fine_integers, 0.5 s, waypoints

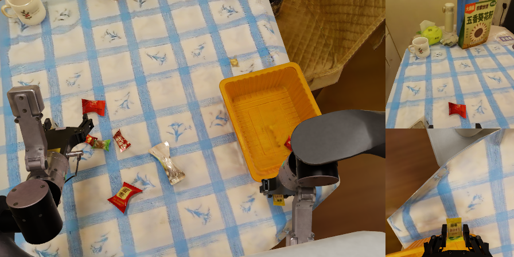R 230 -167 97, -1 0 -100, 30 95 0, 26. L 474 227 175, 82 -11 -56, -13 -99 0, 71. Camera 119 53 861, 37 -10 -92, -27 -96 0
23041,-16729,9676,-4719,-30963,26,2645,47402,22685,17498,27124,-1800,14406,7060

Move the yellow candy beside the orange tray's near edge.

22905,-23441,4354,-2971,-31223,102,1944,47402,22685,17498,27124,-1800,14406,7060
